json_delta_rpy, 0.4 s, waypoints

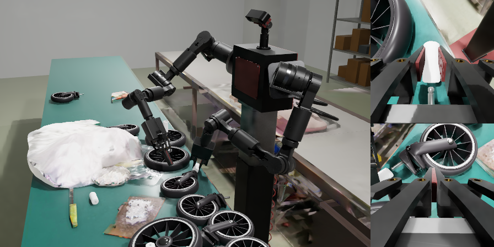R 429 69 92, -24 60 -76, 93 37 0, 0. L 276 26 26, -7 -59 -81, -82 49 -28, 20. Camera 942 1674 897, -32 -88 -34, -94 34 0

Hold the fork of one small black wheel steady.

{"right": {"position": {"x": 0.1, "y": -0.2, "z": -0.1}, "rotation": {"roll": 0.0, "pitch": 0.0, "yaw": 0.1}}, "left": {"position": {"x": 1.0, "y": 2.7, "z": -1.6}, "rotation": {"roll": 0.1, "pitch": -0.2, "yaw": 0.0}, "grip": 0.16}}
